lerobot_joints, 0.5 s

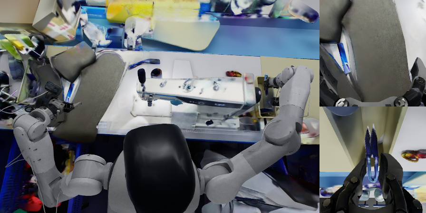R joints -145 43 105 -45 -138 21 -63, 509 -585 104, 22 0 -98, 0 100 0, 20. L joints 114 -53 -143 -122 11 -33 -77, 353 439 186, 76 -32 -57, -40 -92 -1, 126. Camera 30 -8 1149, 30 1 -96, 6 -100 1
{"right_j1.pos": -145.1, "right_j2.pos": 42.6, "right_j3.pos": 104.8, "right_j4.pos": -45.3, "right_j5.pos": -138.0, "right_j6.pos": 20.9, "right_j7.pos": -62.6, "right_grip.pos": 16, "left_j1.pos": 114.4, "left_j2.pos": -53.2, "left_j3.pos": -143.4, "left_j4.pos": -121.9, "left_j5.pos": 11.1, "left_j6.pos": -32.6, "left_j7.pos": -76.7, "left_grip.pos": 100}

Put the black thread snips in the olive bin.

{"right_j1.pos": -146.5, "right_j2.pos": 41.1, "right_j3.pos": 103.8, "right_j4.pos": -48.5, "right_j5.pos": -139.5, "right_j6.pos": 19.6, "right_j7.pos": -58.1, "right_grip.pos": 0, "left_j1.pos": 114.4, "left_j2.pos": -53.2, "left_j3.pos": -143.4, "left_j4.pos": -121.9, "left_j5.pos": 11.1, "left_j6.pos": -32.6, "left_j7.pos": -76.7, "left_grip.pos": 100}
